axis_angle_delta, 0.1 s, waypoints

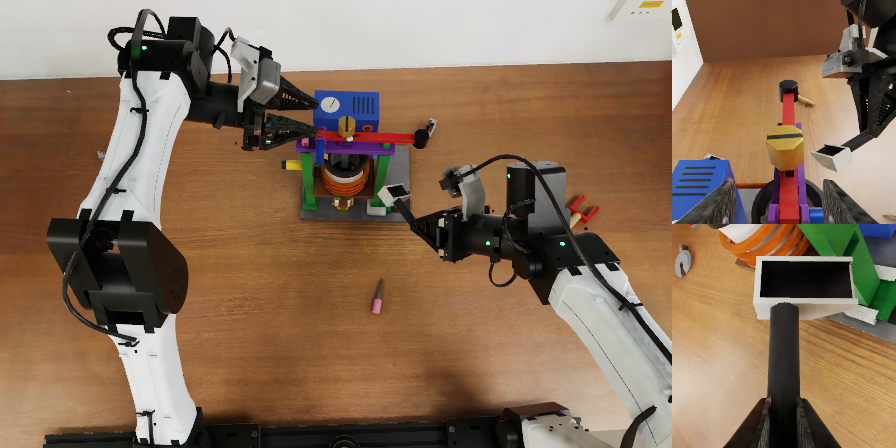R 312 -112 167, 40 68 -62, 38 -74 -56, 14. L 440 53 274, -4 -97 -22, -100 5 -3, 45. Camera 70 30 787, 37 -2 -93, -3 -100 1

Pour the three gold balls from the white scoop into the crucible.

right position: 0.4 -6.1 -3.5; rotation: -0.72 -0.69 0.01 16.3; gripper: 0.0
left position: 0.0 0.0 0.0; rotation: -0.45 0.56 -0.70 0.3; gripper: 4.5
